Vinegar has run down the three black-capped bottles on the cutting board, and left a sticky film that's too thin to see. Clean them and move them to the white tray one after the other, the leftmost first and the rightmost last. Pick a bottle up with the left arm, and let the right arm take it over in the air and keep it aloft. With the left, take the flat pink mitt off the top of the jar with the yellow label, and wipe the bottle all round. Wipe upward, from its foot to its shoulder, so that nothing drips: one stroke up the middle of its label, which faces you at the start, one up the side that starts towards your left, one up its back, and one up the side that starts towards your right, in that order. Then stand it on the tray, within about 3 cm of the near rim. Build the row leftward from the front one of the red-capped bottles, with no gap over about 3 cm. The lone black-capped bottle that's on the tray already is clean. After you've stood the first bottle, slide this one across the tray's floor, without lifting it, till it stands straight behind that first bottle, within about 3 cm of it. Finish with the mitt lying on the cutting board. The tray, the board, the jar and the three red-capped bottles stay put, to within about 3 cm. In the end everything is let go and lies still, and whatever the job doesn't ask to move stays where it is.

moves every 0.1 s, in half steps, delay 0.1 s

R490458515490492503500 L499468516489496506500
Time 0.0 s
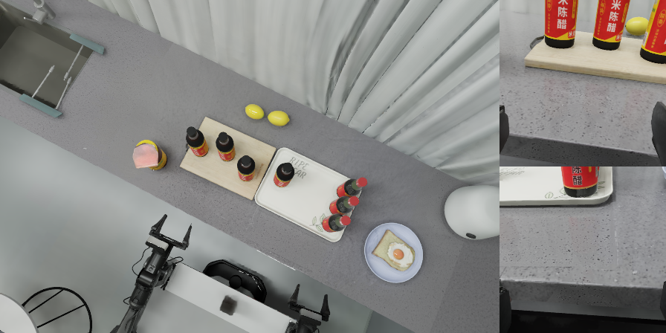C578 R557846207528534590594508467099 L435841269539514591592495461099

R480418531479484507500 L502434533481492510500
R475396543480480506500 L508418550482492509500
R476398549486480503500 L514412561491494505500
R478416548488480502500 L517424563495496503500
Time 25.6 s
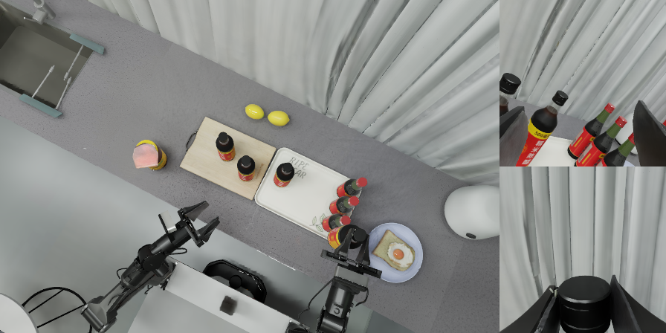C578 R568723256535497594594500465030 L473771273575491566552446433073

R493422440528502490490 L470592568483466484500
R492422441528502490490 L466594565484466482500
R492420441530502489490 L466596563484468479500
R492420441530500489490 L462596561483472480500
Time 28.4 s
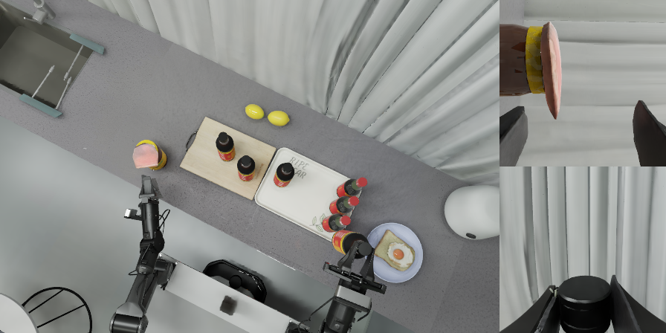C578 R567713247535485592593501464030 L415806304487494599505400494073

R501500506 L489568510480498504500
R499500507 L491566509480498504500
R499500507 L493566508480500504500
R500500509 L500564509480502506500
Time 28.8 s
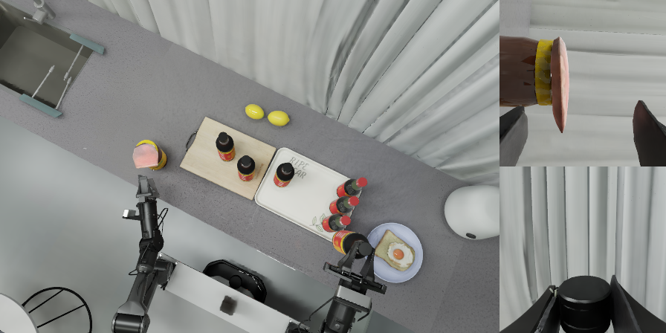C578 R567713247535485592593501464030 L412807305483495598502400496073

R499500507 L505562509481502508500
R499500507 L508562507481504510500
R501500506 L508560507481504510500
R499500507 L508558507482504509500
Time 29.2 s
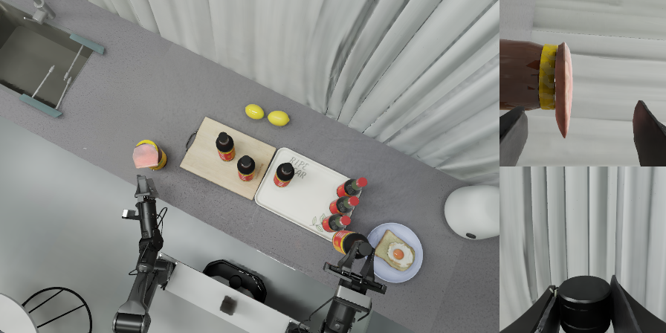C578 R567713247535485592593501464030 L411808305482496598500400496073

R499500507 L508558507482504509500
R500500509 L510558506482504509500
R499500507 L510558506481504512500
R499500507 L508558507481504512500
R499500507 L508558507483504511500
R499500507 L510558506482504509500
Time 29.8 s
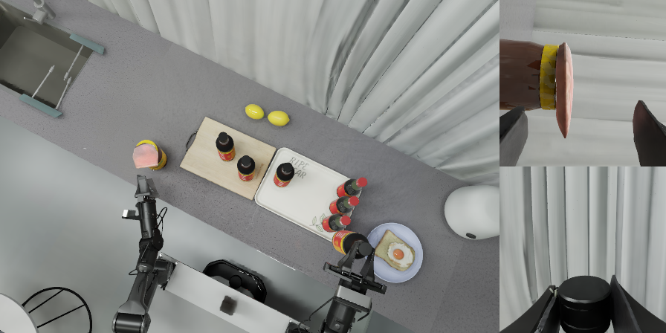C578 R567713247535485592593501464030 L411808305482496598500400496073

R499500507 L510556506483504511500
R501500506 L510556506483504511500
R501498506 L508556507483504511500
R501498506 L508556507483504511500
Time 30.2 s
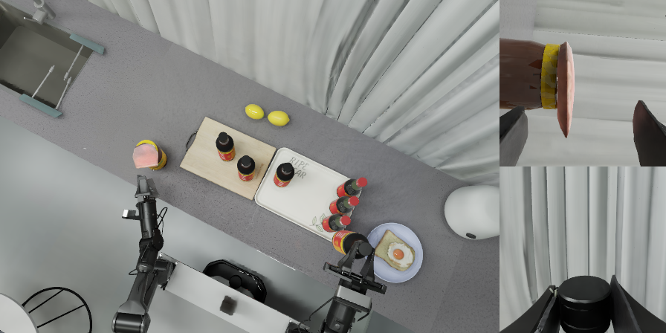C578 R567713248535485592593501464030 L411808305482497598500400497073

R501500506 L508556507483504511500
R500500504 L508554507483504511500
R500498504 L507554505483504511500
R500498504 L507554505483504511500
L508556507483504511500
L508556507481504512500
L508556507481504512500
L508556507483504511500
L508556507483504511500
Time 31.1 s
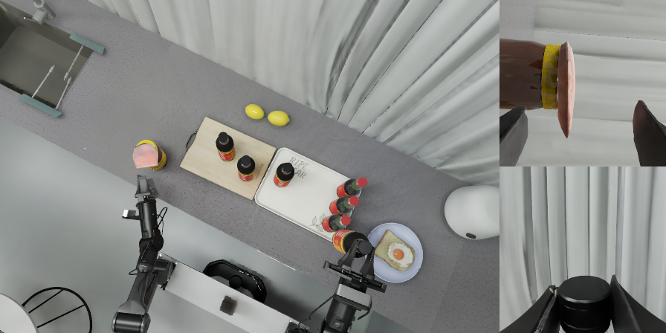C578 R567713248535485592593501464030 L411808305482497598500400497073

L508556507483504511500
L508554507483504511500
R500500500 L500500500500500500500
hold
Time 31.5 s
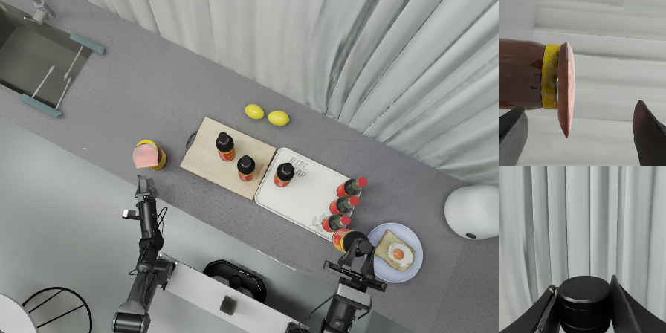C578 R567713248535484592594501465030 L411808305482497598499400496073

L503514505
L505530506490502507500
L508536507489504508500
L510536506489504510500
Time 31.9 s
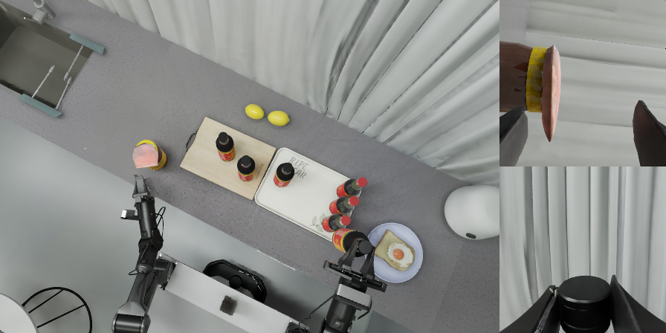C578 R567713248535484592594501465030 L410805305480494598496400493073

L510536506489504510500
L508552520482506514500
L507568535477508517500
L506570551477508517500
L508568559478508514500
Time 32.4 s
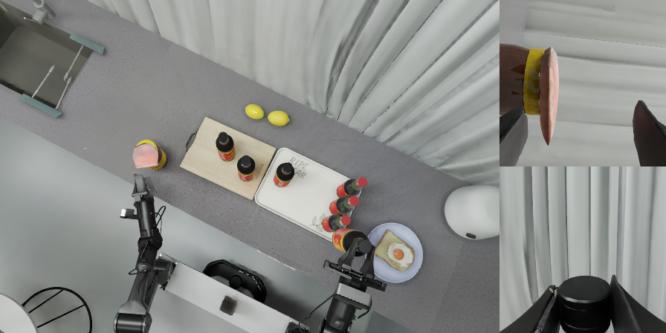C578 R567713249535485592594501465030 L409806308481496598499400495073

L507556560481506512491
L504546559487506509491
L502538546490504507486
L503538535490504507489
